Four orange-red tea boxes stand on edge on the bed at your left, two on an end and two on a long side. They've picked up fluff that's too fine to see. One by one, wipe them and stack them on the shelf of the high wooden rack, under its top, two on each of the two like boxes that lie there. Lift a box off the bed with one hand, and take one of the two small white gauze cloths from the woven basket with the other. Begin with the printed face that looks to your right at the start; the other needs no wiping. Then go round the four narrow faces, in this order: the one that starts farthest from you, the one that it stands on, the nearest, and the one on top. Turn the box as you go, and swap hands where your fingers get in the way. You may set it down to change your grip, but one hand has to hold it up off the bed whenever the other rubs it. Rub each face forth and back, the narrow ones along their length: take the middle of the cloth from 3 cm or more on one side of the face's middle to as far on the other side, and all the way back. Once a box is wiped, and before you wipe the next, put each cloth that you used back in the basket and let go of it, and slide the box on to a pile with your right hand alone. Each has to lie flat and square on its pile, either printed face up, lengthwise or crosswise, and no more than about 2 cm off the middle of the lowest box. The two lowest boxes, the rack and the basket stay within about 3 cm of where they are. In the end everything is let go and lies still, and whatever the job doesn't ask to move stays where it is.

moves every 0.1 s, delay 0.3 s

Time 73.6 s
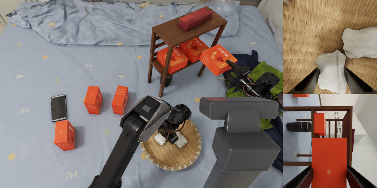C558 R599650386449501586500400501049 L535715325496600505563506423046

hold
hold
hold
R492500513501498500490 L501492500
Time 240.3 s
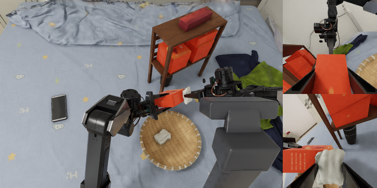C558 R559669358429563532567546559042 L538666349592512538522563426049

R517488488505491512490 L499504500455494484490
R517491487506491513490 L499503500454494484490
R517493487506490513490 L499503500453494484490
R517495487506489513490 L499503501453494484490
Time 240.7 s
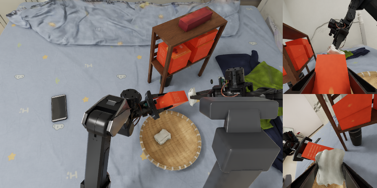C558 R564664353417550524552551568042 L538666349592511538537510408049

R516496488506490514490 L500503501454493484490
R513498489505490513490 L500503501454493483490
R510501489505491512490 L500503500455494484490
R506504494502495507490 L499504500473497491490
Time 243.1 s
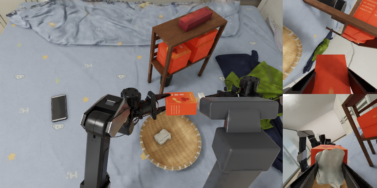C558 R569659343401512501507550586042 L538667349592512538490415552049

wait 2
R496506509499501500490
R492512519
R489517523
R489518522
R490513514
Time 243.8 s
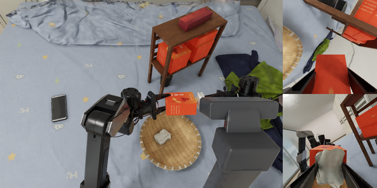C558 R567661347401512502508551586042 L538667349592512538490415552049

R492508507
R494498493
R495490482
R495483471
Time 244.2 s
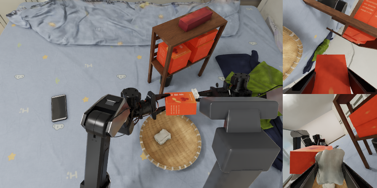C558 R564666353401512502508551586042 L538668349591513538490415552049

R494475466
R494476472
R493476471
R492476468
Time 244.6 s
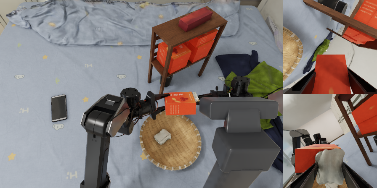C558 R563663345401514504511553584042 L538668349592513538490415552049

R493479472
R493481477502497502490
R494484481
R496493495502498501490
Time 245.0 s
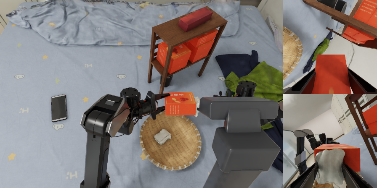C558 R562657336401514504511552585042 L538667349592512538490415552049

R499502510502498501490
R502511523
R504518531 L501501497
R503518528 L502500496
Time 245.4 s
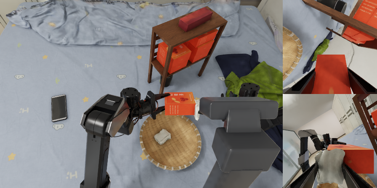C558 R561655334401513503509552585042 L538667350591513539490415551049

R503520529 L502498496
R503521530 L502498497
R503520528 L501498498
R502518522 L501498498
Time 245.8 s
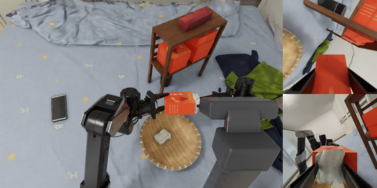C558 R562660344401512502508551586042 L537668350591513539490415552049

R502515519 L501498498
R505510511 L501498499
R508505504
R513499497 L499500502
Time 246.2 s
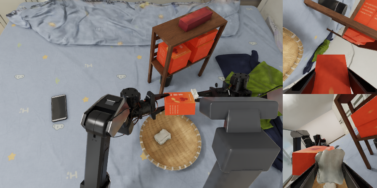C558 R564665353401512502508551586042 L538668349591513538490415552049

R517494494 L497501504
R517489488501504497490 L496504501499492503490
R514484483502507494490 L496506497497486505490
R510480477503509491490 L499506489495485506490
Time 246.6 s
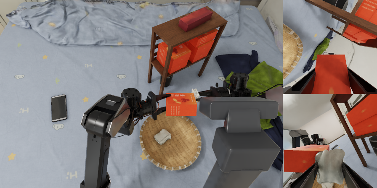C558 R567667353401513502508552585042 L539667348592512537490415552049

R507477475504510489490 L500505487495484506490
R502476471504511488490 L499503487495483506490
R500476470504512487490 L500504487495483506490
R495479470504511487490 L500504487496483506490
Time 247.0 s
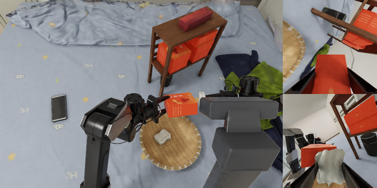C558 R572665348404524513524550583042 L538669347582520553486416553049

R491480471505511487490 L500504486496484506490
R487484473505511488490 L501505486495484506490
R485487474504511489490 L501505487495483506490
R483491477504510490490 L501505488496485505490
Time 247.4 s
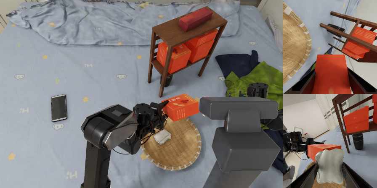C558 R572660337418545535553536577042 L537672342561532572480418554049

R482494479503507492490 L502505489496488504490
R487497486501503495490 L501504493497493503490
R489500491501502496490 L502502498499497502490
R490501496502505496490 L499501502
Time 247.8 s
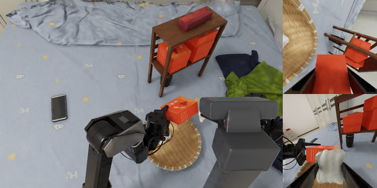C558 R567657330434555551570523567042 L537674337541541581473420554049

R488502494501503496490 L499501502
R492501496 L499501502
R494501500 L499501502
R496503503 L499501502
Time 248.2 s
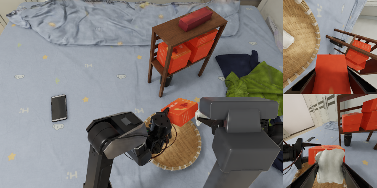C558 R563657327440558555575517563042 L537674336540542582474420554049

R495505505
R495505505
R496504505
R498502503
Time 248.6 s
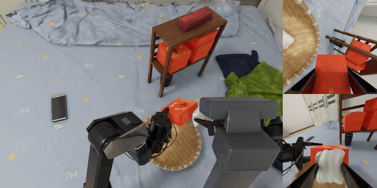C558 R561659327440558555575517564042 L537674337539542582473420554049

R499500502
R499498501
R499498501
hold
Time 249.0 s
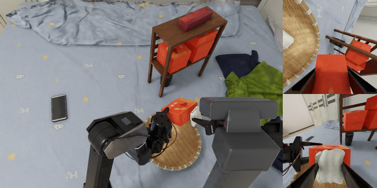C558 R560660328440559555575517564042 L537674337539543582473420554049

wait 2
R487501496
R474503491501501500490
R468505488
R470508489
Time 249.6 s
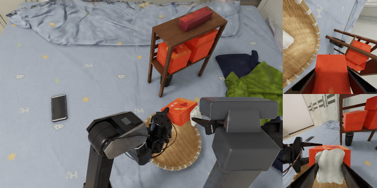C558 R559659328441558556576516563042 L537674337539543582473420554049

R479507495
R487506499
R502506506
R512506512
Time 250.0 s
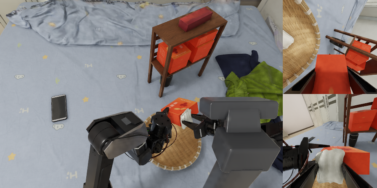C558 R549661325441558556576516563042 L537674337538543582473420554049

R524507519
R532508525 L502498498
R526506520500503499490 L503498498
R525505520501503499490 L503498498
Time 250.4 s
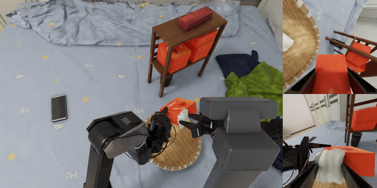C558 R550663328438557554573518566042 L536675337536543582473420554049

R527506522 L503498498
R523505518500503499490 L502499498
R517503513500503499490
R513502510
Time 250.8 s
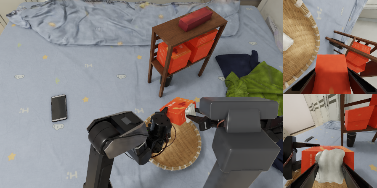C558 R558665335438557554574518565042 L536674337537543582473420554049

R503500502
R492498492
R479495482
R471493475
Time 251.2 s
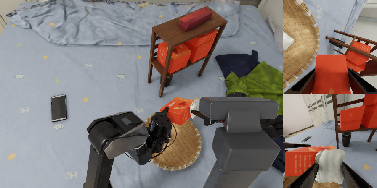C558 R563666339440558556575517564042 L537674337538543582473420554049

R476495479499497501490
R475496479499497501490
R473496477
R476497480
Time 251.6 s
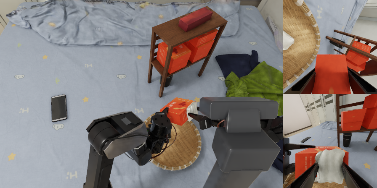C558 R557663333442558557577516562042 L537674337538543582473420554049

R480498483499497501490
R483499486
R489498486
R498497489
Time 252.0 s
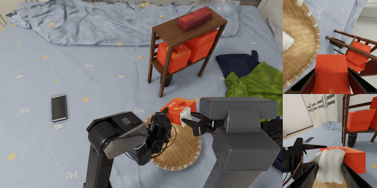C558 R550661327442557558577516561042 L537674337538543582473420554049

R510494491
R517491491
R518496492497500497490 L500503509499504504490
R515504492495500495490 L502504517497508507490
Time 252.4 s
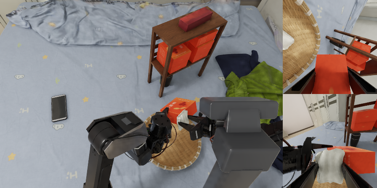C558 R548661323441558556576516563042 L537674337539542582473420554049

R511516492492500492490 L501500528497509510490
R509521493490501490490 L503495532498512511490
R506525495488501487490 L505492534498513511490
R504530497487500486490 L504492535498513511490
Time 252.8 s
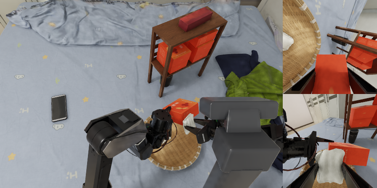C558 R554663319445566551576515563042 L540676341545550574488421560049

R501532501487500485490 L504492534498513511490
R500534503486500484490 L503494534497513511490
R497533506486500484490 L501496531496514511490
R496534508486500484490 L499496530497515511490
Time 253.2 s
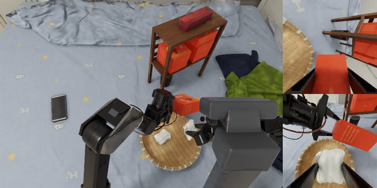C558 R556673318459582539579511560042 L543673352551560561514424563049

R494534508486500484490 L497498526497515510490
R495535508485500484490 L496500524497515510490
R494535506486500484490 L494502519497515510490
R494536506488501485490 L493503517497514508490
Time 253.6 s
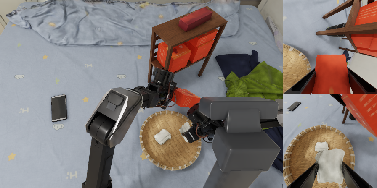C558 R555684321478595523581504559042 L544670362555570545540430560049

R494536502490500487490 L492505512498512507490
R495537500491500489490 L492507510499509506490
R498534498494500493490 L495507504498505504490
R501530499498500497490 L497506502
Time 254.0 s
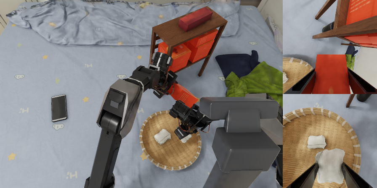C558 R553696323497600508581498559042 L543668368555577532559437550049

R503523499 L497505500
R503516499 L496504499
R502513499 L496502500
R502511499 L496502500
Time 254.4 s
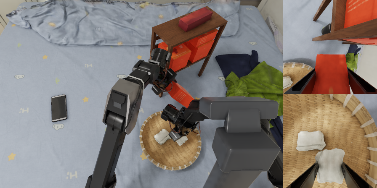C558 R552707323503600503581496559042 L542670369554579529563439548049

R502510499 L497502500
R502510499 L498501500
R502509499
R502509498
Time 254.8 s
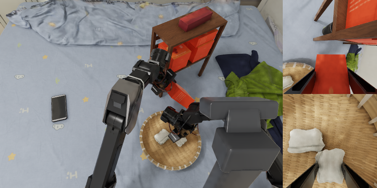C558 R552711323503600504581496559042 L542670369554579528564440548049

R502508499
R502505499
R502503499
hold
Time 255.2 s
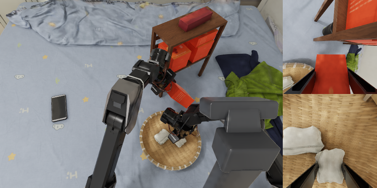C558 R552714323503600504581496559042 L541670369554579528564440548049

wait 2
R501500499499500500522
R501500499499500500522
R501500500500500500517
hold
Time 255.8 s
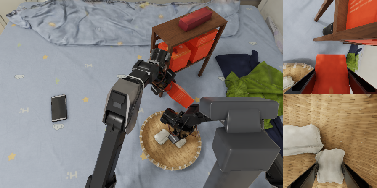C558 R552714323503600503581496559044 L541670369554579528564440548049

hold
hold
hold
R499490500
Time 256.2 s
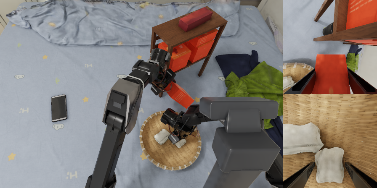C558 R553715323503600503581496559062 L541670369554579528564440548049

R499482500
R498470500
R496461501
R496470502
R499472505506499504520
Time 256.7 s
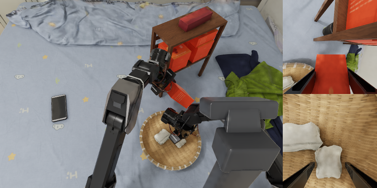C558 R553710322505600501581495559062 L541670369554579528564440548049

R502470505509498505520
R506465505513496507510
R509463506517496508500
R513465502519496507500
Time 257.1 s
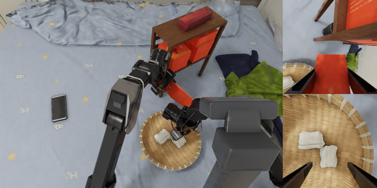C558 R553700324501600507580495560080 L541670369554579528564440548049

R512466500519496507500
R510467496519496506500 L500498490498501501490
R509467496520496506500 L500496480497502503490
R507468493519496505500 L500493474496502504490
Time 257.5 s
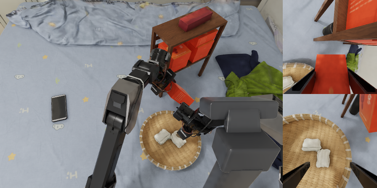C558 R556688326491594532577487563081 L541670369554579528564440548049

R507469493519497505500 L502490471496503504490
R503470494519496505500 L501490471496503504490
R502472494519496504500 L501491472496503504490
R501483496511498503500 L501493482498502503490
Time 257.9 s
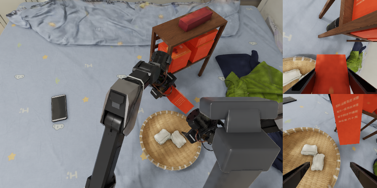C558 R559678325484583553575475561081 L541670361551583522568445550049

R498486497510498503500 L502494485498501502490
R495483500514498502500 L501496484497501503490
R495486498512498502500 L501497485498502503490
R494492500508499502500 L502498492
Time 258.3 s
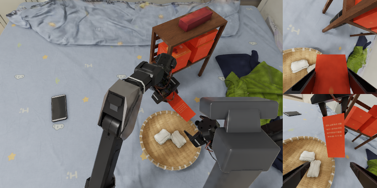C558 R559668324477567571574464557081 L541667352547586517571451550049

R494495502506499501500 L501499497
R493497502505499500500
R493499501505499500500
R493499501505499500500
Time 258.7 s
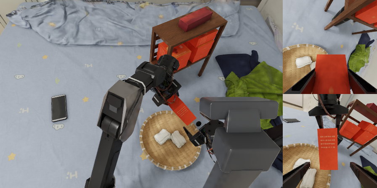C558 R557663325474556579574459553081 L541666348546588514574454550049

R494499501504500500500
R494499501504500500500
R496500500
R498503499
